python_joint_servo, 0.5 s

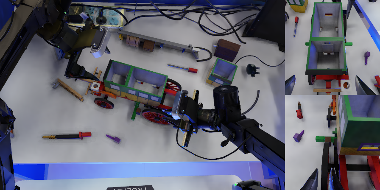R joints 13 74 26 3 -48 -40, 245 -116 89, 26 83 -49, 95 -30 0, 19. L joints -17 122 117 -85 45 92, 363 70 183, -23 -68 -69, -95 31 0, 86. Camera -4 10 856, 38 -7 -92, -4 -100 6
right.servo_j([0.231, 1.299, 0.452, 0.052, -0.840, -0.697])
right.gripper.move(0.019)
left.servo_j([-0.292, 2.123, 2.040, -1.479, 0.789, 1.612])
left.gripper.move(0.086)

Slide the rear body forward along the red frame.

right.servo_j([0.167, 1.245, 0.467, -0.069, -0.882, -0.767])
right.gripper.move(0.020)
